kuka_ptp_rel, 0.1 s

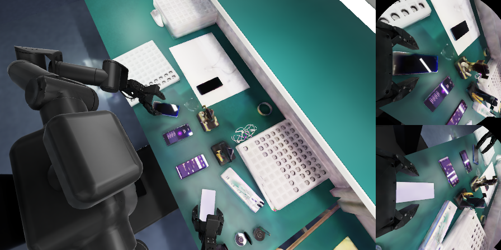R joints 81 -74 -30 -128 -35 13 13, 236 -285 32, 33 47 -82, 82 -58 -1, 94. L joints 56 55 18 -133 33 36 -12, 261 299 29, 46 -35 -82, -60 -80 0, 93. Camera 204 -114 926, 15 27 -95, 89 -46 1

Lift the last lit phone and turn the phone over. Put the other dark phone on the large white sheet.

R: PTP_REL {A1 -1.42, A2 -3.18, A3 2.51, A4 0.87, A5 -1.80, A6 -1.19, A7 -2.24}
R: GRIP(93.5)
L: PTP_REL {A1 -1.50, A2 0.17, A3 -1.73, A4 0.87, A5 -0.13, A6 -0.14, A7 0.38}
L: GRIP(93.6)
